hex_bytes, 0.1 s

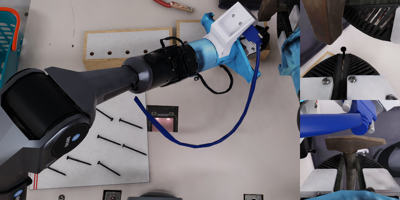R 215 543 399, -2 17 99, 8 -98 17, 19. L 183 627 388, 80 39 46, 50 1 -87, 2. Camera 708, -7 93 37, 100 7 0

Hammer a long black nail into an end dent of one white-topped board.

8008098047E97FA7FBFFF8028017F3800800800FFF
